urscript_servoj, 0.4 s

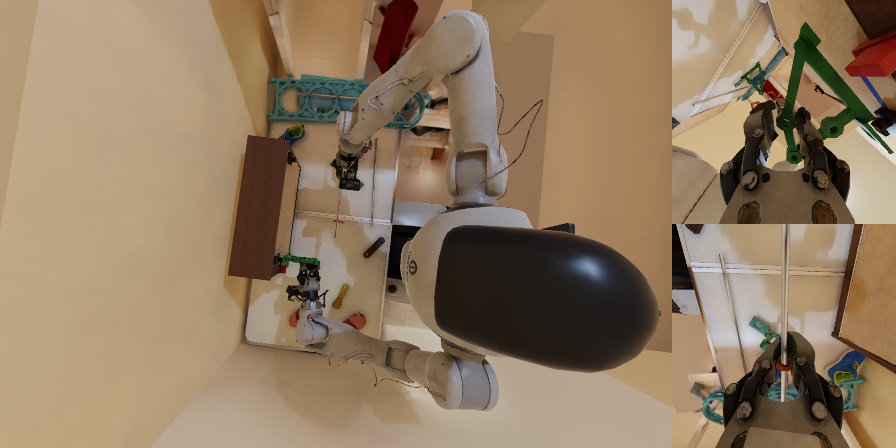R joints 60 -37 -90 -115 -39 -29 1, 324 -280 205, 7 41 -91, 100 2 9, 7. L joints 73 -74 -77 -85 -25 44 -58, 417 53 201, 22 -92 -31, 72 -6 69, 27. Camera 323 -55 1189, 1 -4 -100, -99 -12 0
servoj([1.0490, -0.6484, -1.5740, -2.0060, -0.6823, -0.5054, 0.0203]) # right
rq_move(241) # right
servoj([1.2717, -1.2847, -1.3520, -1.4783, -0.4317, 0.7655, -1.0088]) # left
rq_move(198) # left

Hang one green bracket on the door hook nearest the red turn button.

rq_move(255) # right
servoj([1.2318, -1.2854, -1.3432, -1.4348, -0.4312, 0.7619, -1.0188]) # left
rq_move(244) # left
